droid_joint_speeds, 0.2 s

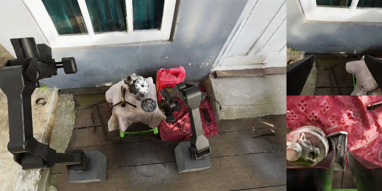R joints 15 134 61 -18 0 103, 313 -214 -252, -3 -1 -100, -100 -4 3, 21. L joints 0 81 109 -68 0 -1, 349 303 293, 77 0 -63, 1 -100 1, 86. Camera -126 -22 762, 52 -3 -85, -9 -100 -2

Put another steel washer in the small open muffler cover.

[-0.70, -0.24, -0.36, 0.13, 0.02, -1.06, 0.75, 0.00, 0.00, 0.00, 0.00, 0.00, 0.00, 0.00]
